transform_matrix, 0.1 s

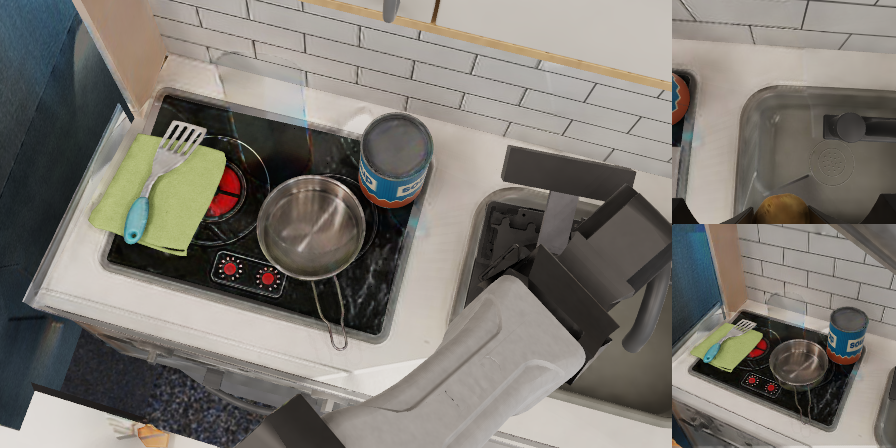R 349 -214 48, 45 2 -89, 5 -100 1, 44. Camera 164 -102 814, 27 7 -96, 26 -97 0
matrix: 0.890 0.050 0.453 0.349 0.048 -0.999 0.016 -0.214 0.453 0.008 -0.891 0.048; gripper: 0.044

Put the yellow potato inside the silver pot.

matrix: 0.898 -0.040 0.438 0.319 -0.041 -0.999 -0.008 -0.151 0.438 -0.011 -0.899 0.094; gripper: 0.000
